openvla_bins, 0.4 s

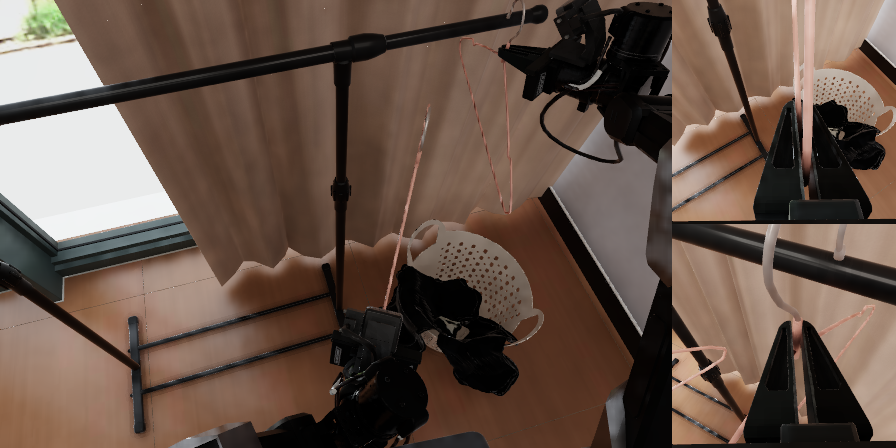R 260 -262 689, -67 -50 55, 73 -59 35, 5. L 66 130 639, 24 -58 78, 97 22 -13, 3. Camera 1001, 0 -50 -87

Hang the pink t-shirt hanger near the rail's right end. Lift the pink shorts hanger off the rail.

128 127 128 128 128 128 0 128 128 128 128 128 128 0
